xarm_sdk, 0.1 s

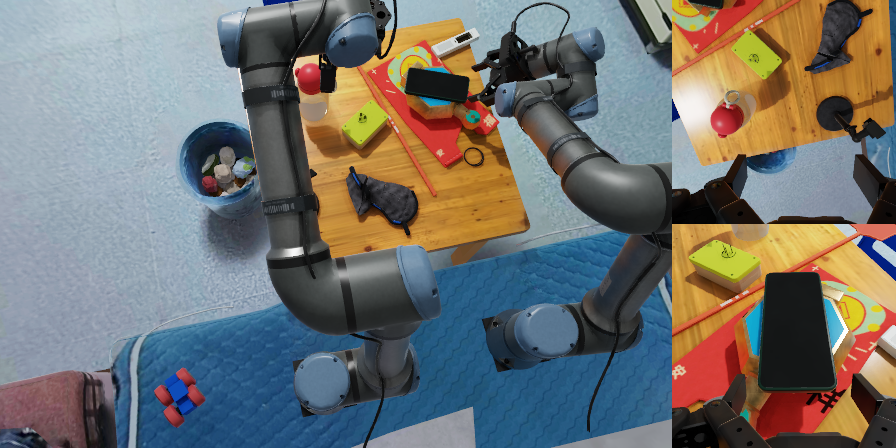R 647 -282 175, 27 64 -72, 92 -39 0, 87. L 568 114 475, 1 6 -100, -97 23 1, 88. Camera -18 221 1357, 30 -6 -95, -21 -98 0
right.set_servo_cartesian([646.8, -281.9, 174.6, -179.8, -44.0, 66.8])
right.set_gripper_position(849)
left.set_servo_cartesian([567.5, 114.3, 474.5, 179.7, 3.7, -103.0])
left.set_gripper_position(850)

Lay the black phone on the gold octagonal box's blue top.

right.set_servo_cartesian([643.1, -291.8, 188.5, -180.2, -44.1, 67.0])
right.set_gripper_position(850)
left.set_servo_cartesian([567.5, 114.3, 474.5, 179.7, 3.6, -103.0])
